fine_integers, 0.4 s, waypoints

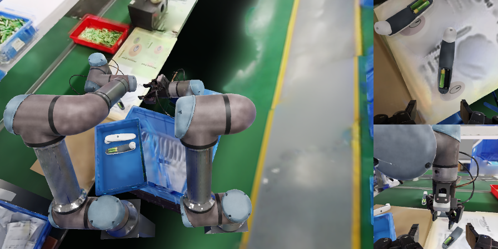R 565 143 291, 26 89 -37, 96 -28 0, 70. L 637 328 139, 0 1 -100, 58 -81 -1, 66. Camera -127 -50 1181, 49 -2 -87, -5 -100 0
56530,14341,29131,-17331,-12945,-11706,7033,63729,32793,13938,-29831,-9557,-4,6592

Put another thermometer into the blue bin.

56540,14338,29134,-17336,-12921,-11691,7046,69328,34180,10376,-30236,-8295,-11,6562
